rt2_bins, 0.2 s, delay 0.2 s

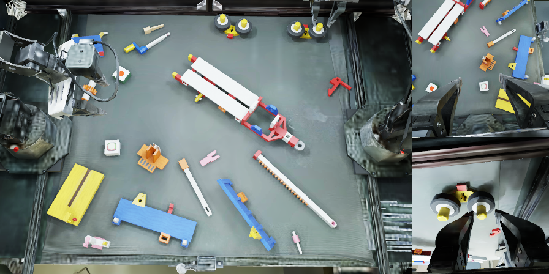R 355 -330 57, -27 1 -96, -6 -100 0, 32. L -1 224 266, -1 -60 -80, -100 0 1, 60. Camera -362 5 993, 35 0 -93, 1 -100 0

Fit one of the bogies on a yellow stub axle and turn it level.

0 128 128 128 128 128 128 116 128 128 128 128 128 128 0
